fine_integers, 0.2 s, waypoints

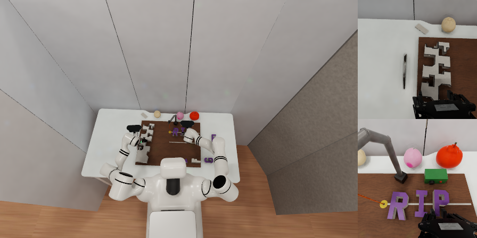R 482 -84 61, 45 0 -89, -1 -100 0, 21. L 386 267 107, 35 2 -94, 7 -100 0, 61. Camera -140 -18 1452, 48 0 -88, 3 -100 1
48156,-8425,6068,-30558,201,-7212,2060,38580,26712,10697,-30790,-1069,-5588,6131

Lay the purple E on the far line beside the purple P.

47641,-11483,7730,-30603,272,-7311,2340,38561,26699,10694,-30789,-1052,-5580,6200
